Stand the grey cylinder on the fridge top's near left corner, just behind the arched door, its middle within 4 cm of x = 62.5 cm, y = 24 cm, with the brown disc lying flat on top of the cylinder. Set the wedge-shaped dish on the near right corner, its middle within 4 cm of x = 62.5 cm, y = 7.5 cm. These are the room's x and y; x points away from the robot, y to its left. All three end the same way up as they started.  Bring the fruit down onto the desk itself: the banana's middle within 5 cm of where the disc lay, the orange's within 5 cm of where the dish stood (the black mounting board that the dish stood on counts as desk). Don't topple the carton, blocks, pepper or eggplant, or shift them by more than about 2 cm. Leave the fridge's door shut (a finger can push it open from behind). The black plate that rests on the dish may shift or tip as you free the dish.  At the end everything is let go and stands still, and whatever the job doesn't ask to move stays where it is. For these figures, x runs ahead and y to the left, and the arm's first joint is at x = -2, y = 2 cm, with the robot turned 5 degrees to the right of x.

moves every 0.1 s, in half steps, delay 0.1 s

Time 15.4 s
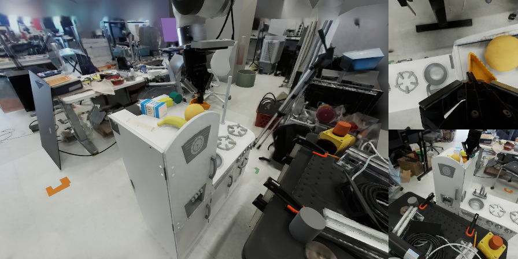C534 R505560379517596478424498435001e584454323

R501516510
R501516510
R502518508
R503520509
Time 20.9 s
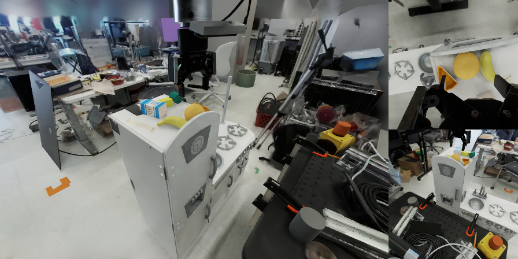C534 R500547361503600496424500435088e593434306

R495502504
R495502504
R495502504
R495502504
R495502504
R495502504
R495502504
R497516501
R497532498
R499560494
R500582493
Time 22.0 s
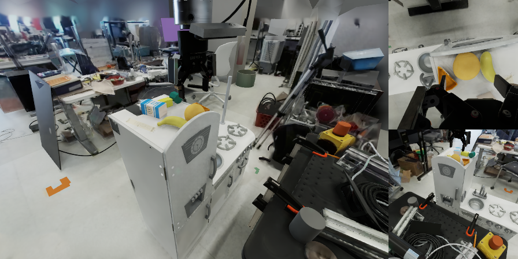C534 R499549361503600496424500436088e592434307

R503582492
R503572492
R502548494
R502528497
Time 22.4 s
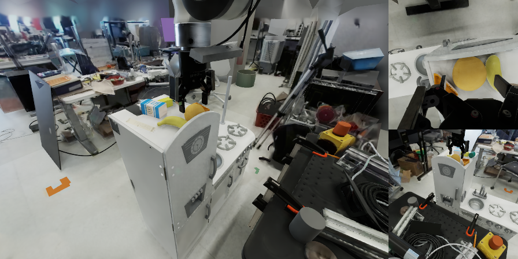C534 R499560361503600496424500436088e589438309

R502514497
R503508495
R503506495
R503506495
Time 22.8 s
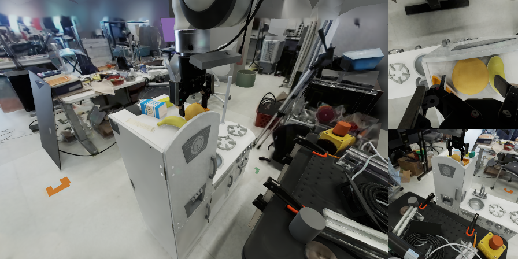C534 R499562361503600496424500436088e588439309

R503506495
R503508495
R503506495501500498460
R502504497501500498460
R501502498500500500460
R500500500500500500460
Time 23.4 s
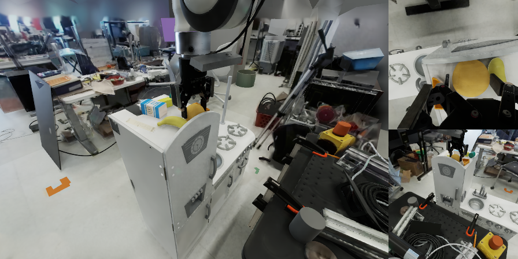C534 R500563360504600496424500436071e588439309

R500500500500500500460
R500500500500500500460
R500500500500500500460
R500500500500500500460
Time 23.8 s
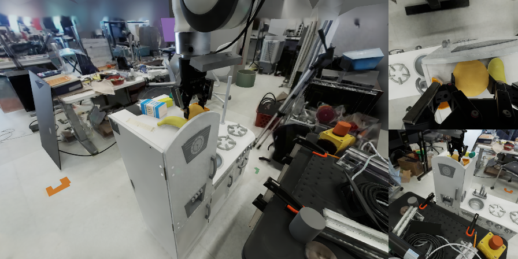C534 R500563360503600496424500435057e588439309

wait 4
R500480507
R497460515
R505420510
R515384503
R531384489
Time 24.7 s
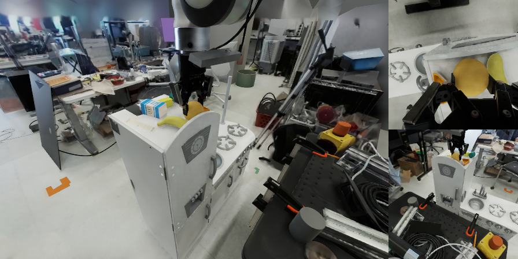C534 R499559362503600497423500436057e589438309

R544396481
R542434480
R535464482
R528484487
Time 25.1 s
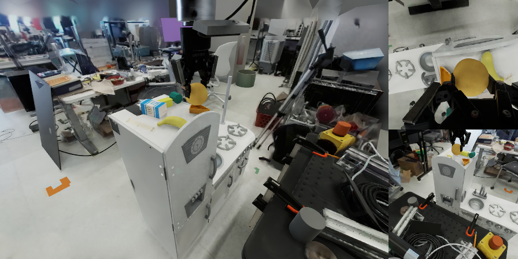C534 R501546361502600498423500436057e595432305

R521492490
R517492492
R514488493
R512488493
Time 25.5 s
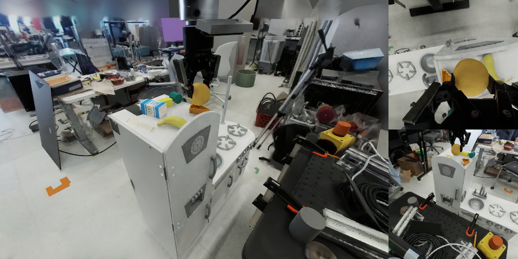C534 R503546360503600497423501436057e596431305

R510488495
R507492497
R504496498
hold
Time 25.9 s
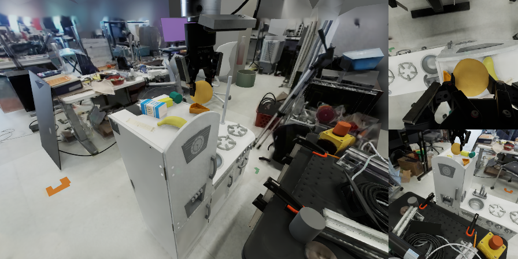C534 R504544360504600497423501436057e597430304

hold
R497504501
R497502501
R497502501
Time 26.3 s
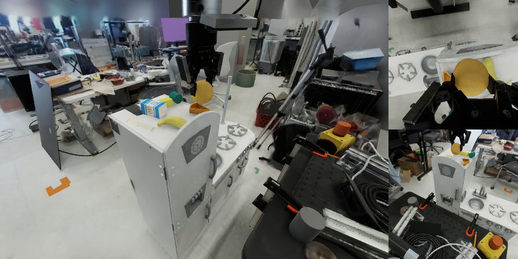C534 R505544359504600496424500435057e597430304

R496502499
R496502499
R496502499
R496502499
R515494491498498499490
R536488481497496498490
R561494468498494496490
R582498458496492495490
R594504451498490496490
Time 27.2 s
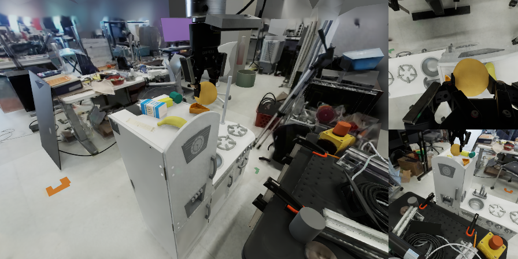C534 R509544357505600495425500434057e599428303

R597514451498490496490
R595522452498490499490
R593526453498490499490
R568518465499492502490
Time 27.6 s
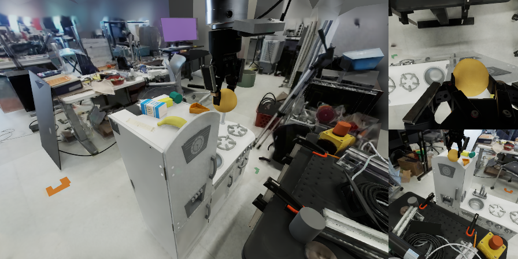C534 R522548351509599492428501430057e605424299

R565518466501492503490
R567520467501492503490
R576524461500490500490
R560516470502492501490
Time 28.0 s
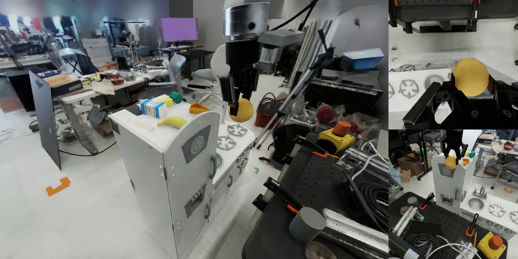C534 R532552345511599491432501427057e610421297

R560516470502492501490
R565518470501492503490
R577524466500490500490
R559516476502492501490
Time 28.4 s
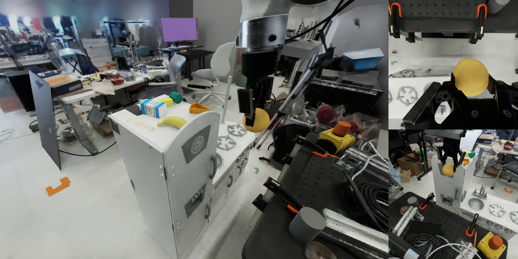C534 R542557340514599490435501424057e614420294

R560516474502492501490
R563516472502492501490
R576522468502490501490
R559514479503492502490
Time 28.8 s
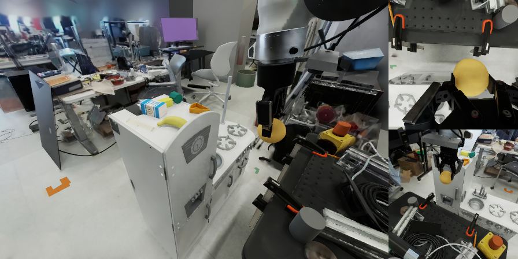C534 R551561335516598488438501422057e617418293

R562514478503492502490
R565516478503490502490
R575520473502490501490
R560514482503492502490
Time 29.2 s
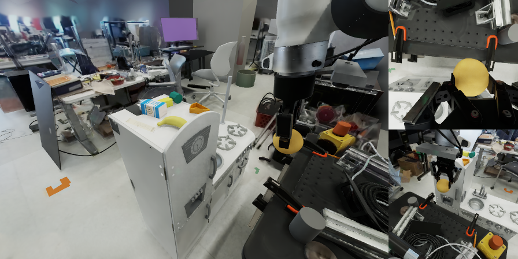C534 R561566329518598487441500419057e620417291

R561514483503492502490
R564516482503490502490
R575520477503488499490
R559514486504490501490
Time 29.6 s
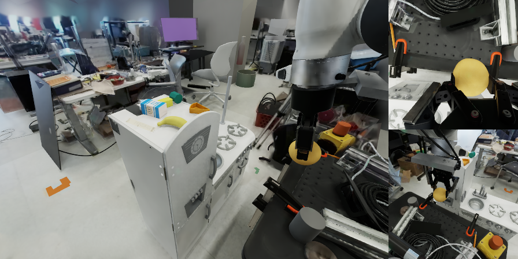C534 R571570324519597486444499417057e622416289

R556522487504490501490
R553528489503490502490
R555534488503490502490
R548530493504492501490
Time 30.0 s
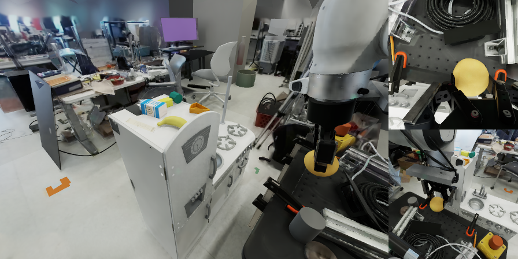C534 R580575320521597485447499415057e624416289

R531534501504494501490
R513536509503496502490
R504538512
R500538514
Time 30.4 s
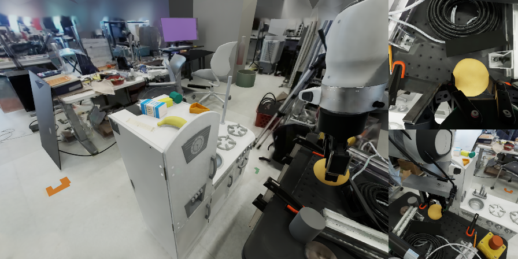C534 R585579317521597486449499414057e623417290

R499534516
R499526516
R495522518
R494522520
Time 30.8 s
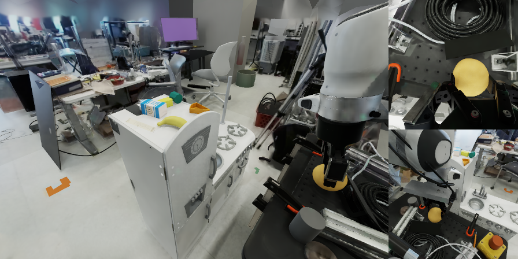C534 R586583316521597486449499414057e618418293

R494522520
R494522520
R491518521
R491512521
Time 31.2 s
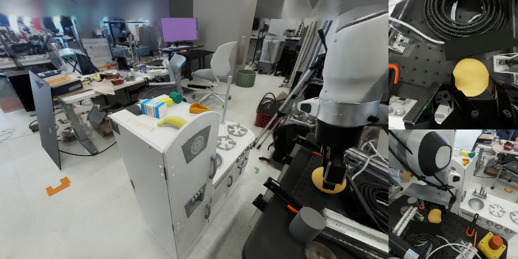C534 R586586316521597486449499414057e616419295

R490508522
R490506522
R491504521
R491504521
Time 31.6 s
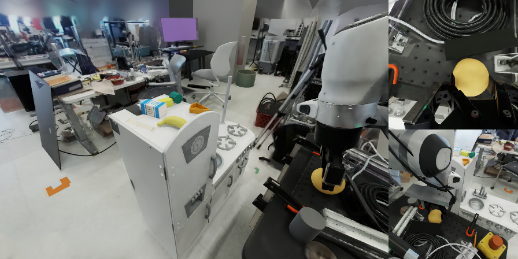C534 R586586317521597486449499414057e615420296

R492504516
R495504511
R497504505
hold
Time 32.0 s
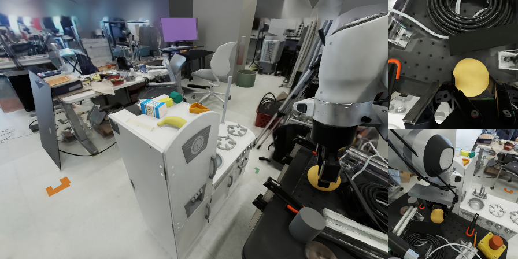C534 R585587319521597487450499413057e614420297

hold
hold
hold
hold
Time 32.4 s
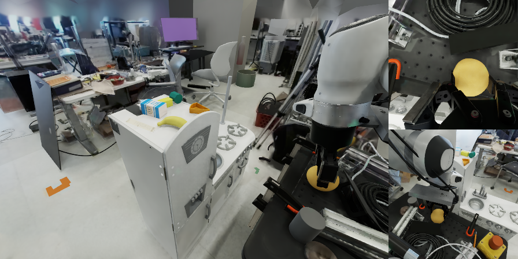C534 R585587319521597487450500414057e614420297

hold
hold
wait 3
R499498497500498500523
R499498497500500500523
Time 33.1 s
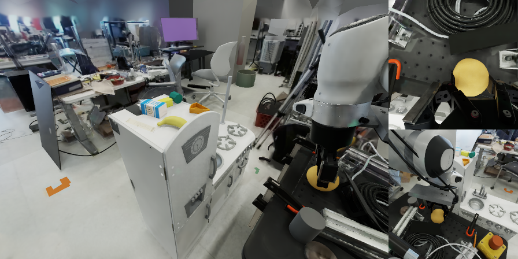C534 R585587319521597487450500414057e614420297

R499498497500500500523
R499498497500500500517
R499498497500500500507
hold
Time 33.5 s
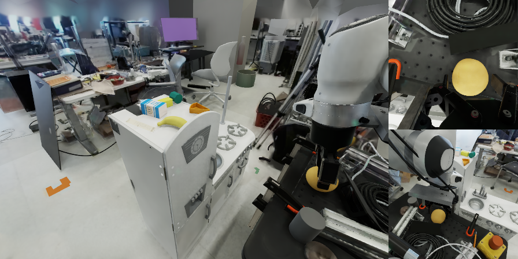C534 R585587319521597487450500414080e614420297

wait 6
R501478498
R501456498
R490430486502498501488
R478408471502498504488
R461422451505496508491
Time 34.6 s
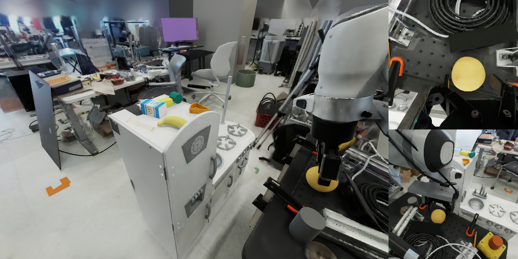C534 R584583319521597488450500413073e618418293

R448442433505496510500
R449466428503496509500
R448482426503496509500
R444492428503496509500
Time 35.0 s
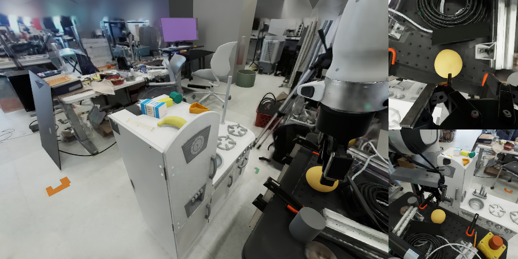C534 R575574311517598492453501412068e626415284

R441496433502496511500
R442498439502496511500
R448500447502498511500
R453500455502498508500
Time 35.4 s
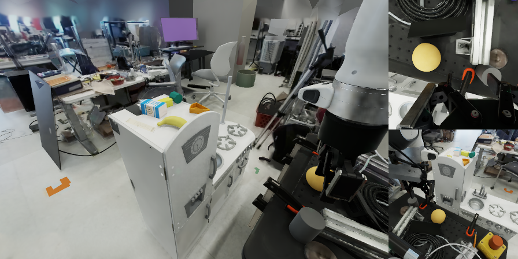C534 R567573301512599495456501410068e626415281

R459502464500500507500
R463502469
R471504479
R473506483498500503500
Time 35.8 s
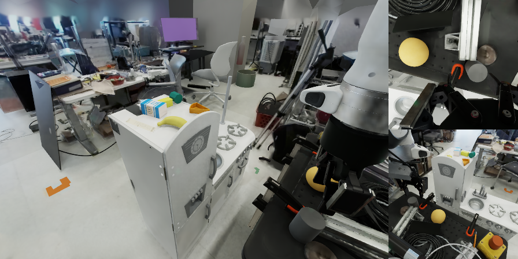C534 R562572296509600497457501410068e626415279

R475508484
R476508482
R474508481498500503500
R473510480
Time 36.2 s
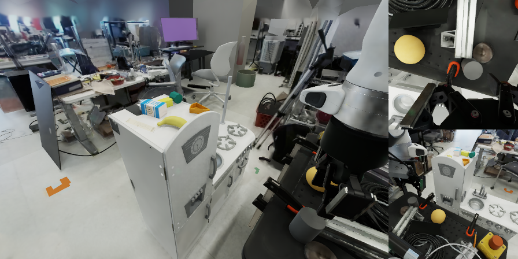C534 R560572294508600498458501409068e626415279

R473510480
R478512483
R482512488
R487512491
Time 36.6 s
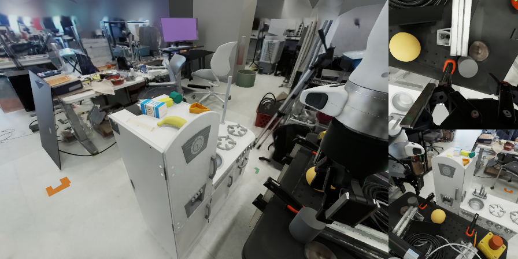C534 R558571292507600498458501409068e625415278

R487512494
R487512494
R489512495
R492510495
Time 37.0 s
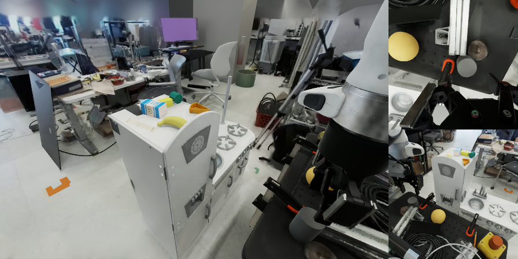C534 R557572292507600497457500409068e624415279

R495506497
hold
hold
R502496501
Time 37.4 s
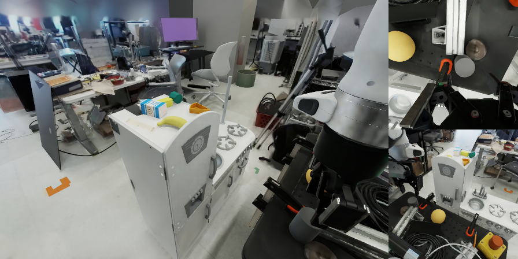C534 R556573291507600496457500410068e621416280

R503496502
R503496502
R503496502
R503496502
R503496502
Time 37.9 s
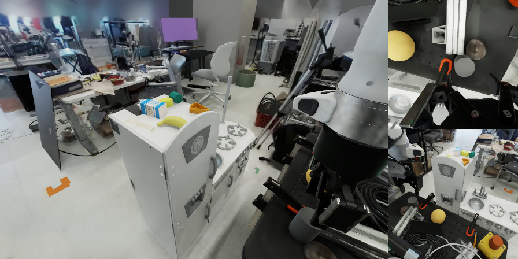C534 R556573291507600496457499410068e621416280

R503496502
R512522500
R519546500
R520572499
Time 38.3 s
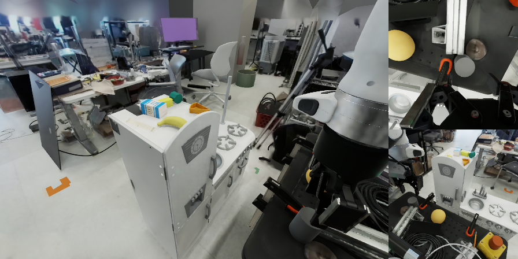C534 R557574291506600496458499409068e620416281

R517590499
R510578499
R504562501
R500540500
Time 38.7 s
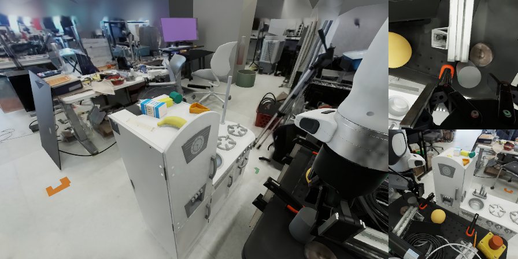C534 R559582291506600497459499409068e612419284

R493526500
R493516500
R494514498
R496512499
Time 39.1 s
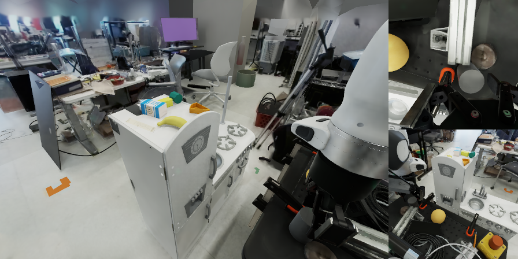C534 R559585291506600496459499409068e608420286

R496512499
R496512499503502499460
R496512499503502499460
R498512499501502498460
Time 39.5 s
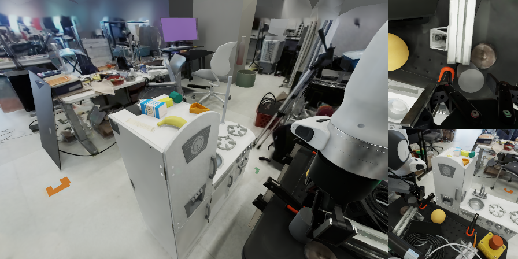C534 R559585291506600497459500409061e608420286

R498510499501502498460
R497506501500502500460
R500500500500500500460
R500500500500500500460
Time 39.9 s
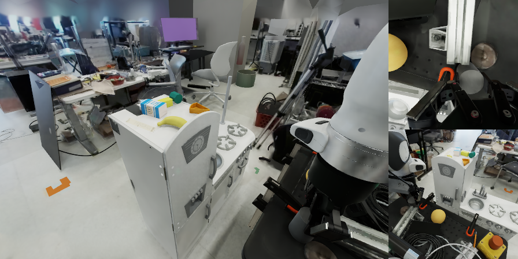C534 R559586291506600497458500409044e607421287

R500500500500500500460
hold
R500482500
R500464500
R492434505
R488404511
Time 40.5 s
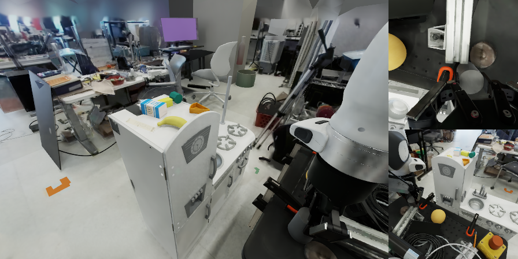C534 R558585290506600497457500410044e608420286

R483402522
R480410527
R493436522
R503460514
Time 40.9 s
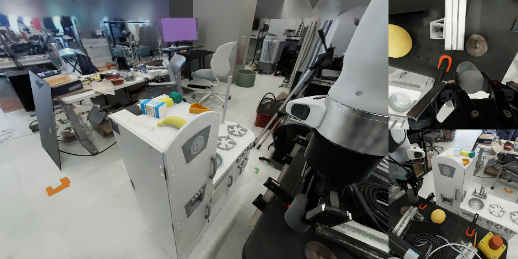C534 R553575292506600498457500410044e617417282

R512478508
R514486504
R514486504
R514486504
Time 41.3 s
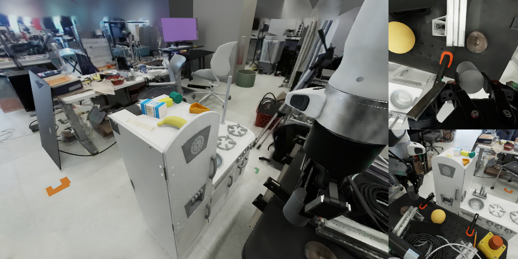C534 R553573293505600498457500410044e620416281

R509486504
R508488503
R506492502
R506496499
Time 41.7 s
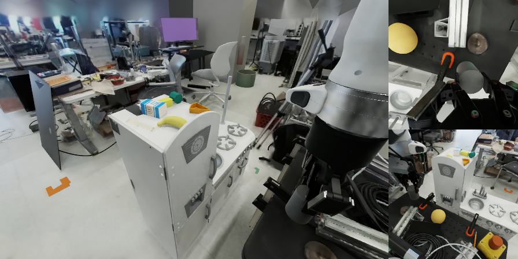C534 R554571294506600497458500409044e622416280

R506500499
hold
hold
hold
